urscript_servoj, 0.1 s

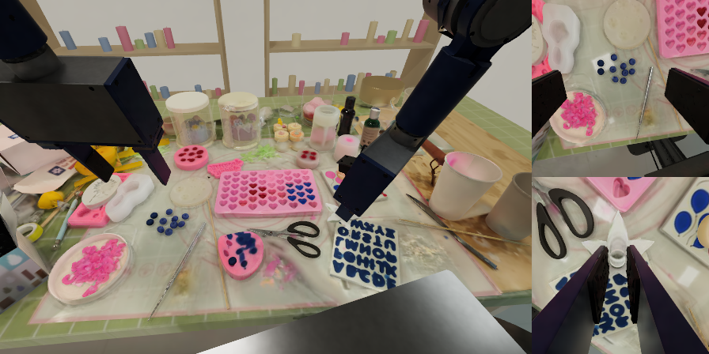R joints 50 60 -18 -108 125 78 41, 331 -229 61, 17 10 -98, 50 -87 0, 14. L joints -48 84 -3 -81 -123 95 -60, 426 108 154, 24 -9 -97, -35 -94 0, 86. Torso joints 369. Base. Head -16 42. Camera 112 -15 385, 72 -20 -67, -28 -96 -1
servoj([0.8656, 1.0557, -0.3178, -1.8768, 2.1866, 1.3625, 0.7102]) # right
rq_move(213) # right
servoj([-0.8306, 1.4742, -0.0548, -1.4160, -2.1519, 1.6658, -1.0457]) # left
rq_move(0) # left
set_torso([0.369])
set_base([0.000, 0.000, 0.0000])
set_head([-0.2780, 0.7323])

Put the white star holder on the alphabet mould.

servoj([0.9068, 0.9988, -0.3174, -1.9977, 2.2059, 1.3434, 0.7164]) # right
rq_move(255) # right
set_base([0.000, 0.000, -0.0003])
